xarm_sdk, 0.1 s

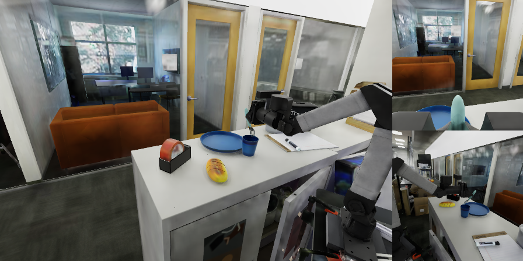R 433 -220 177, 76 -65 3, -65 -76 1, 17. Camera 197 624 434, 49 -79 -37, -85 -53 2
arm.set_servo_cartesian([432.5, -220.1, 176.8, 21.5, -88.2, 117.6])
arm.set_gripper_position(198)

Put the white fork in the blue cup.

arm.set_servo_cartesian([430.0, -218.4, 140.1, 3.1, -87.9, 136.5])
arm.set_gripper_position(0)
